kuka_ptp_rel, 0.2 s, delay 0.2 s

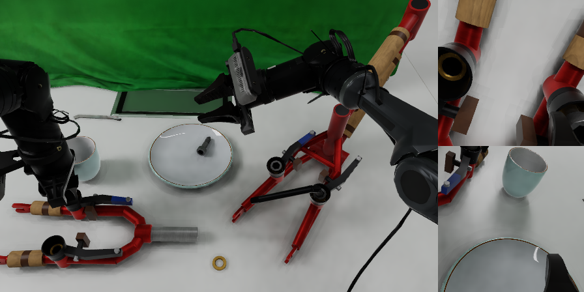R joints 17 143 -127 67 71 -116, 470 53 149, -2 90 -44, 92 19 34, 34. L joints -4 104 -72 1 65 -115, 333 280 75, -1 1 -100, 93 37 -1, 28. Camera 33 40 536, 67 -3 -75, 0 -100 3

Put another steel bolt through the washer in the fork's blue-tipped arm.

R: GRIP(34.0)
L: PTP_REL {A1 0.06, A2 0.27, A3 -0.41, A4 -0.01, A5 0.59, A6 0.05}
L: GRIP(14.1)
